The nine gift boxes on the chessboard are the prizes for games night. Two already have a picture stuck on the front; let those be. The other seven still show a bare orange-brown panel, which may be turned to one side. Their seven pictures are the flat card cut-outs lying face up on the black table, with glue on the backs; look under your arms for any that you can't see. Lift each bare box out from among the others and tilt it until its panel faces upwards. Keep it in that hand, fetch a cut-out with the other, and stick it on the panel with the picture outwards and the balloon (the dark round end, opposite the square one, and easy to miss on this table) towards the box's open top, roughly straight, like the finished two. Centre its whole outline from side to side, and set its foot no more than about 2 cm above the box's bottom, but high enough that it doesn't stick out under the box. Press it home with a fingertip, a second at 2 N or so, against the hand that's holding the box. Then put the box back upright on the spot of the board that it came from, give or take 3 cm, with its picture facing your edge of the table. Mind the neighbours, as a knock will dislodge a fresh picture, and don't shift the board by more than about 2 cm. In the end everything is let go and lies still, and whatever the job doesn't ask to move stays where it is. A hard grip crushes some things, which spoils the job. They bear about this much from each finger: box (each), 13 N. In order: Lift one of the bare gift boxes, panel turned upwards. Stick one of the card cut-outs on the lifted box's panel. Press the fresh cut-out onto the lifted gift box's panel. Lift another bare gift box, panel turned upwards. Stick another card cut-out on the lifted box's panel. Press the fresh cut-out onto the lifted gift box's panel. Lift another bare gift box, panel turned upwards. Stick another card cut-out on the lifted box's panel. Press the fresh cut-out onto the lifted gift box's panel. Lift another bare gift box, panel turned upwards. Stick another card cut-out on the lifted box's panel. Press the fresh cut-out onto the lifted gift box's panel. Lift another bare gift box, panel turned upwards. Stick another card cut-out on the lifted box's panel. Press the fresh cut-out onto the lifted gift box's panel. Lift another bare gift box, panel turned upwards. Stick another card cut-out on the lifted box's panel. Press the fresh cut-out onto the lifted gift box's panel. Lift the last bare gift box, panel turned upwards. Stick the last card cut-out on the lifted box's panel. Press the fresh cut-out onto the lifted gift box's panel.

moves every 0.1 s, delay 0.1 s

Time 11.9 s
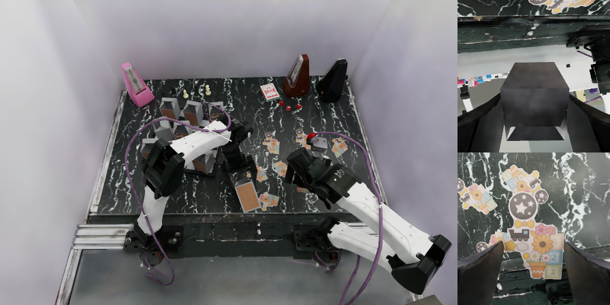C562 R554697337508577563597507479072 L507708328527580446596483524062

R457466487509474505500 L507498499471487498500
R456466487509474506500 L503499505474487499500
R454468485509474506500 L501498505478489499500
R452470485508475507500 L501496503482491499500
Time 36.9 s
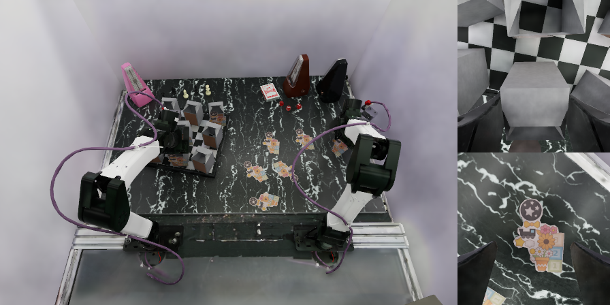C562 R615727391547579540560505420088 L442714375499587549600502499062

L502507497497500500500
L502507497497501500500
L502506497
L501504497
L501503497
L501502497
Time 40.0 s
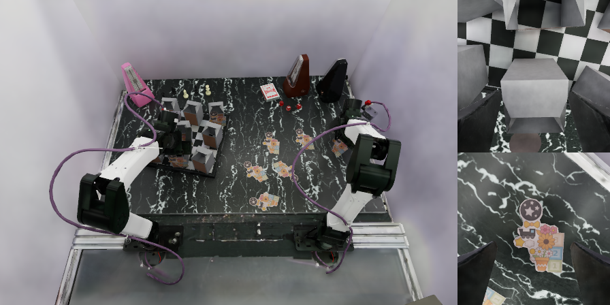C562 R615727391547579540560505420088 L442713374500587550600501498080

L499444500519500495500
L506456501516504496500
L514469503512508498500
L529485504507515499500
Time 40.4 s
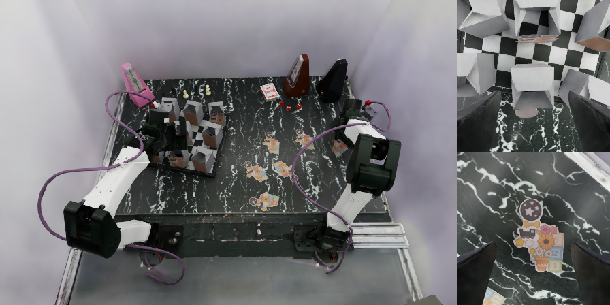C562 R615727391547579540560505420088 L442697374505575565600496497080

L541494504506520500500
L536496504505517500500
L537500501504518500500
L534505499502517501500
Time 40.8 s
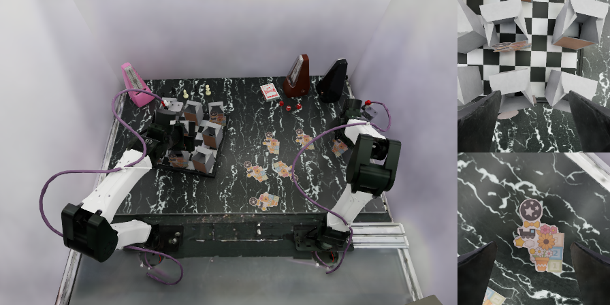C562 R615727391547579540560505420088 L452693373515571568598497482080

L534508496501517501500
L526508497500513501500
L521510496499511501500
L517511496499510502500
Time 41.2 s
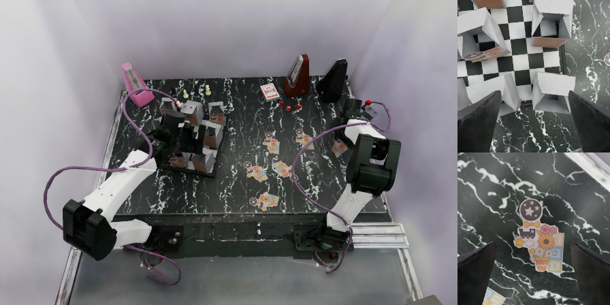C562 R615727391547579540560505420088 L461693372524570567595498469080

L518512496498510502500
L517513495498510502500
L515513496498509502500
L513513497499508502500
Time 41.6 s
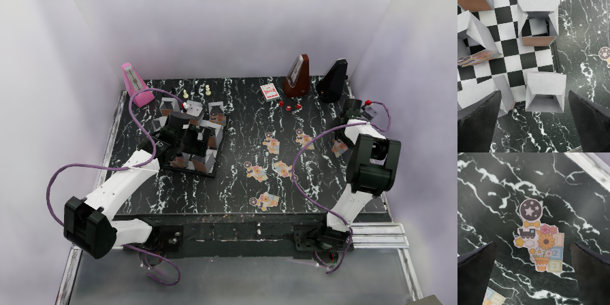C562 R615727391547579540560505420088 L465694371527571565593499463080

L512513497499507502500
L512515496498507502500
L510516496497507502500
L507516496497505502500
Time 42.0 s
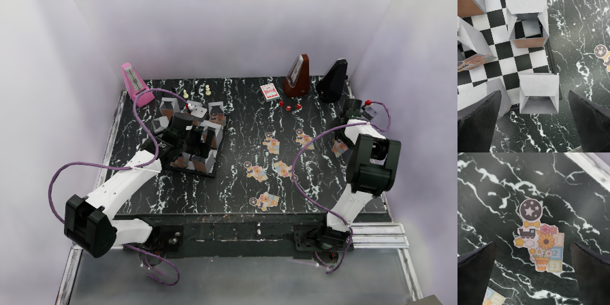C562 R615727391547579540560505420088 L468695370529570565591501458080

L505515497497504502500
L504513497498503501500
L503513498498503501500
L502513498498503501500
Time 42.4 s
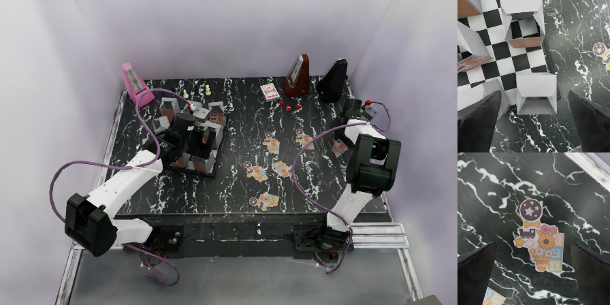C562 R615727391547579540560505420088 L469695370530571564590501457080

L502513498497503501500
L502512497497503501500
L501509498
L501504499
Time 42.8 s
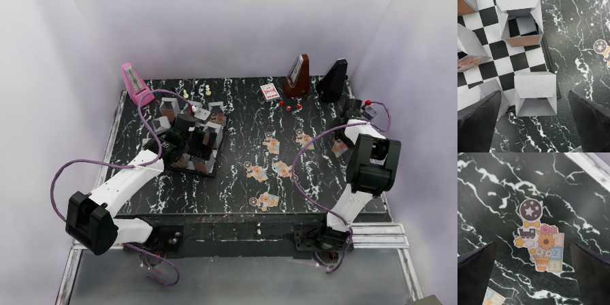C562 R615727391547579540560505420088 L469698369531572562589501455080

hold
hold
hold
hold
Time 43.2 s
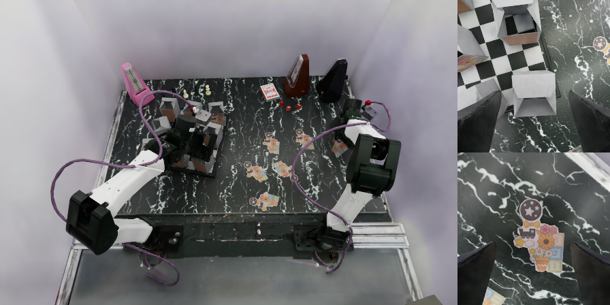C562 R615727391547579540560505420088 L469699369532572561589501454080

R500502499499500500500 L500504501499499501500
R501503498498499500500 L501508502498499502500
R501509497496499500500 L501518502495499504500
R500514496495499501500 L501525503493499505500
R500514496495500501500 L500519502494499504500
R499517496495500501500 L500517502495499504500
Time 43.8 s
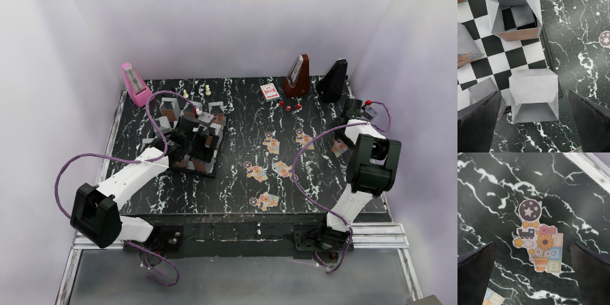C562 R615727391547579540560504420088 L470705369529577557588501453080

R499518495494500501500 L500513501496499503500
R499518496494500501500 L499513501496499503500
R499516496495500501500 L499509501498499502500
R499515496495500501500 L499507501498499502495
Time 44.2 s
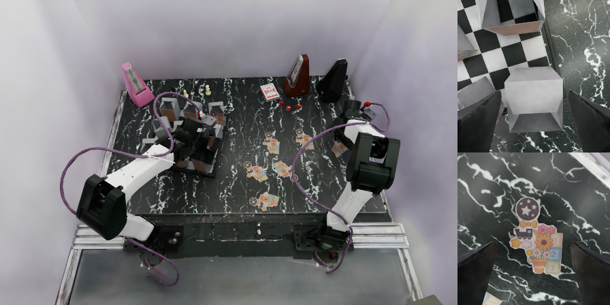C562 R615730390547580537560503420088 L470711369526581552588501453080

R499514497496500501500 L499505501499499502495
R499514497496500501500 L499507501498499502495
R498516495495500501500 L499508500498499502500
R498517494494499501500 L499506500498499502500
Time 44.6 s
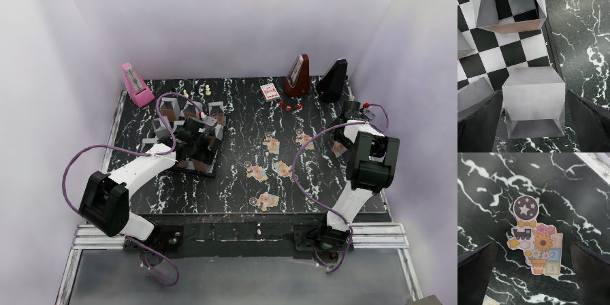C562 R615731390546581536560502420088 L470713369525583550588502453075

R497518492494499502500 L499505500
R497517492494499502500 L499504500
R497515493495499502500 L499502500
R498514493495499501500
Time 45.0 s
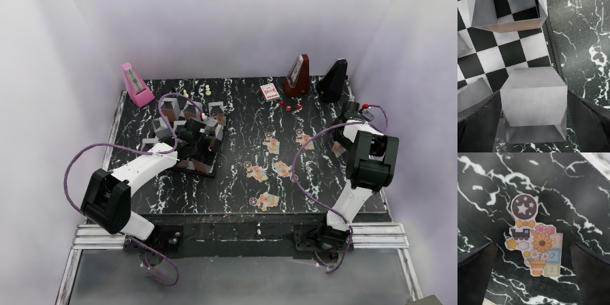C562 R615733389546582535560501420088 L470715369524583549588502453075

R498513494495500501500
R498513494495500501500 L498501499
R498513494495500501500 L498501499
R498510495496500501500 L498501499
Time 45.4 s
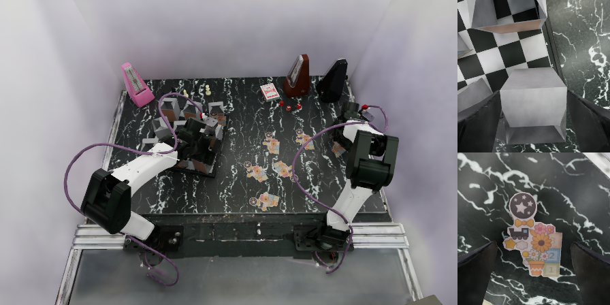C562 R615733389546582534560500420088 L470715370525583550588502453075

R499505497 L498501499
R499505497
R499504498
R499505497
R499505497
R499504498
R499504498
R499505497499500501500 L500501499499500501495
R498505498 L500501499499500501495
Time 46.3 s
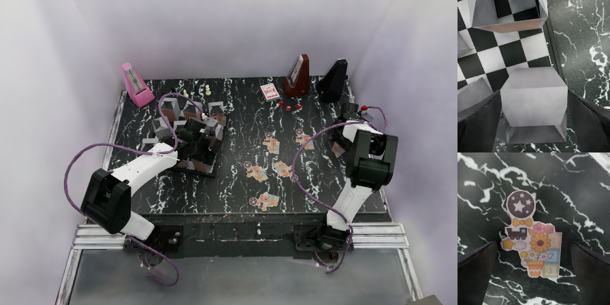C562 R614735388545583533560499420088 L470715370524584549588502453074

R498505498499500501495 L500500500499500500493
R498505498499500501495 L501499501500500500493
R498505497499500501493 L501497502501500499493
R498504497499500501493 L502497502501500499493
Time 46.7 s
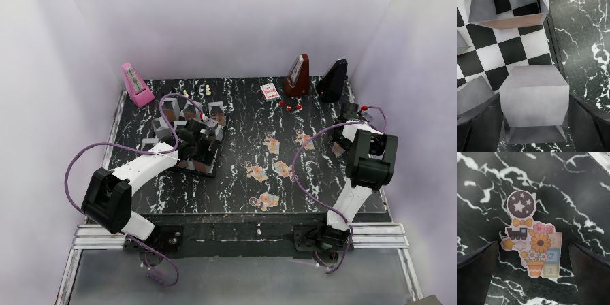C562 R614735388545583533560499420084 L469716369523585548588503453066

R499504497499500501493 L502497502501500499494
R499504497499500501493 L501497502
R499504497498500501493 L501497502
R499504497498500501493 L502497502
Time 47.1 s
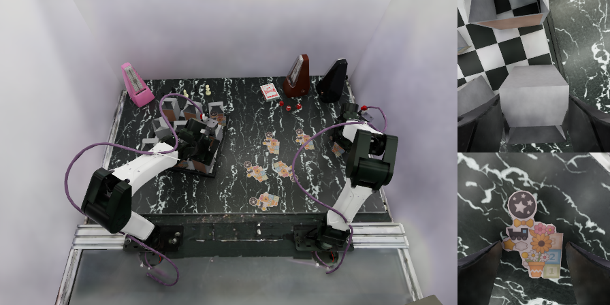C562 R614735389545583534560500420075 L469716369523585548588503453062

R499504496498500501493 L502497502501500499507
R499504496498500501493 L501497502
R499504496498500501495 L501497502
R499504496498499501495 L501497502
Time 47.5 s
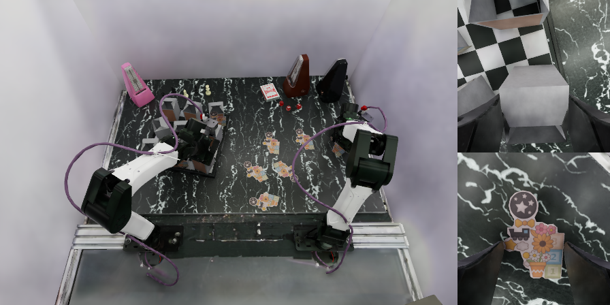C562 R614735389545583534560500420072 L469716369523585548588503453062

R499499498500500500507 L501492500500500500500
R500493500501500499500 L500487498499500500500
R500490501502500499500 L499483493493499501500
R500487501503499499500 L497483487487498502500
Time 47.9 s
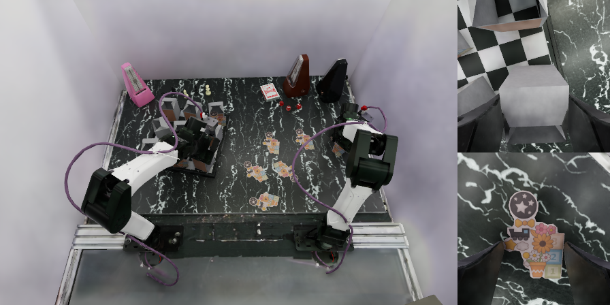C562 R614735389545583534560500420072 L470713370523584549588502453062

R495477500504495500500 L500487479479496502500
R489466499504490501500 L504496472473494502500
R478459493503486501500 L506504467470493502500
R470452491504483501500 L508506466471493502500
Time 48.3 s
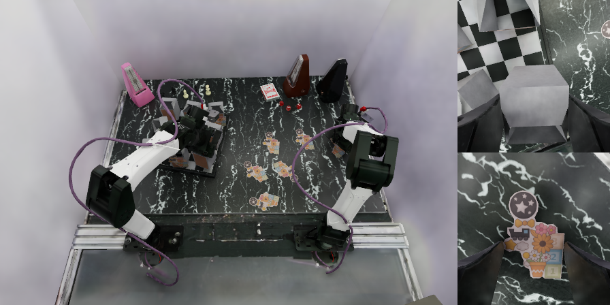C562 R613734386543584533563498422072 L472706369522589540590497457062

R464449490506482500500 L510504466473493501500
R470457495506485500500 L508502472479495501500
R468462494506485500500 L509501473480494501500
R467465492505486500500 L510501473480494501500
